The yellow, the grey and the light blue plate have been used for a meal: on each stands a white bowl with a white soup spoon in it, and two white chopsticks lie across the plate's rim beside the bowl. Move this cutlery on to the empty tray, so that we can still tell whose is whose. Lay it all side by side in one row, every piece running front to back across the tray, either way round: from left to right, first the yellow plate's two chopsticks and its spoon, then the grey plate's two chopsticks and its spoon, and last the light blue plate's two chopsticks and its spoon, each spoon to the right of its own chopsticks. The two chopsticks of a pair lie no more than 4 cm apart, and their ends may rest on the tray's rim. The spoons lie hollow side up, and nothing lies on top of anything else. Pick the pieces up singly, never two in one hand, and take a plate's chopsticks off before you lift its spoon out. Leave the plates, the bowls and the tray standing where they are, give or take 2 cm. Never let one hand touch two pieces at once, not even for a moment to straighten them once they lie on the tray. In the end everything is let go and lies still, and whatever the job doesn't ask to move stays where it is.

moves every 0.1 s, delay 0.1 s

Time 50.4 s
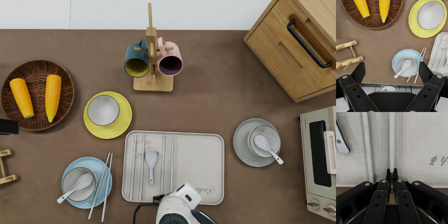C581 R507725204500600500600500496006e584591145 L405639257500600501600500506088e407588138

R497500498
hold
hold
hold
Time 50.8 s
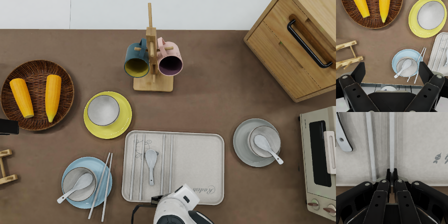C581 R506726203500600500600500495006e584591145 L405639257500600501600500506088e407588138

hold
R501500500500500500514
R501500500500500500508
R501500500500500500508
R501500500
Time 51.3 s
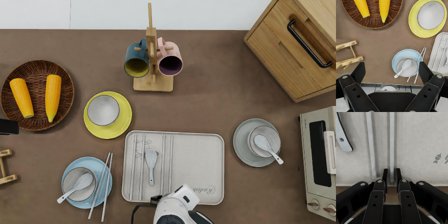C581 R506726203500600500600500495016e584591146 L405639257500600501600500506088e407588138

R501500500
R501500500
R501500500
R501500500
R501500500
R501500500
R501500500
R501500500
hold
R502490500
R503480500
R520470506500499500500
R537462512499498500500
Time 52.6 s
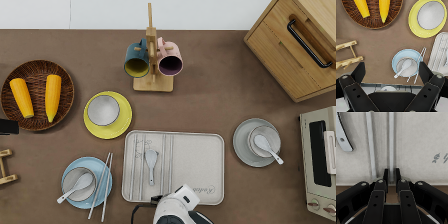C581 R506724204501600500600500495014e585590144 L405639257500600501600500506088e407588138

R560460519496493501522
R577462521493489502522
R587466522491486502521
R590470520491484502507
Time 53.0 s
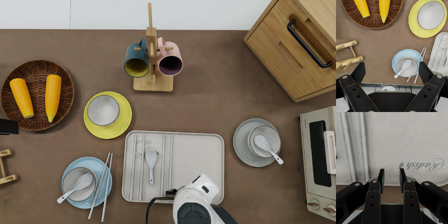C581 R523714212503600497600497501032e592589138 L405639257500600501600500506088e407588138

R588472519490483503500
R585474518490482503500
R584474519490481502500
R584474522491480500500
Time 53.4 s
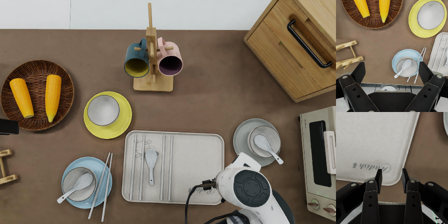C581 R551706220504599487599498516036e599588132 L405639257500600501600500506088e407588138

R583472526491480499500
R583472528491480499500
R581476530491481499500
R580481531491482498500
